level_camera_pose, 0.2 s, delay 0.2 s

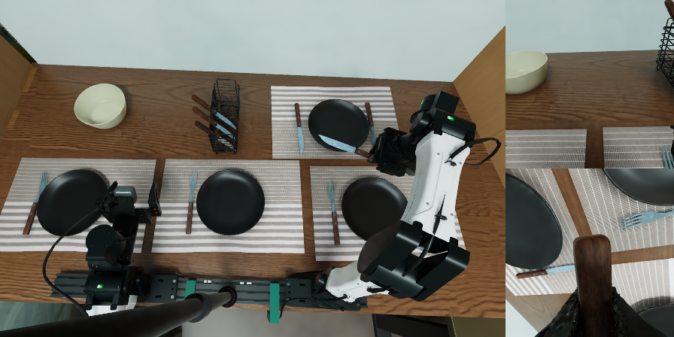R 319 652 300, -14 96 26, -26 21 -94, 15. L -300 690 231, -2 17 98, 100 7 1, 92. Camera 861, 1 92 38, 100 -1 0
R580663325486596526474521406015 L425672308498517598600507501092

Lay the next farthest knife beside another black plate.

R597674313485598513435500424000
